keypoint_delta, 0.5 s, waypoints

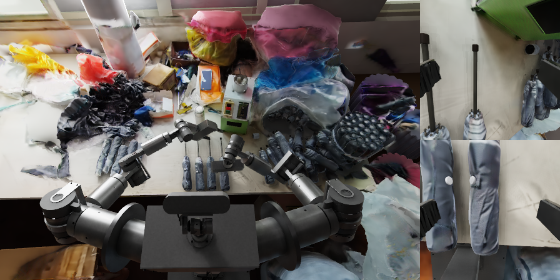R 63 1315 551, -1 98 21, 100 0 7, 96. L 3 1309 782, 61 76 22, 76 -64 9, 96. Camera 1422, -2 87 50, 100 2 0

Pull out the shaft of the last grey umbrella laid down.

done
